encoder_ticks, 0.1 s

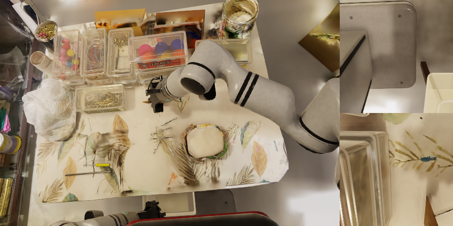R joints 67 113 -120 -61 58 62 140, 394 87 75, 19 43 -88, -97 -2 -22, 1. L joints 33 -110 127 120 146 77 -286, 54 96 -18, -3 -44 -90, 100 -2 -3, 2. Camera 156 -19 715, 28 8 -96, -9 -99 -11
2811,3330,678,1355,2712,2751,3637,1,2422,797,3494,3418,3709,2928,-1211,2

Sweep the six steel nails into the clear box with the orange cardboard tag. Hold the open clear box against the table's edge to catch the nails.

2809,3333,676,1360,2711,2745,3633,0,2423,797,3494,3419,3710,2928,-1211,0
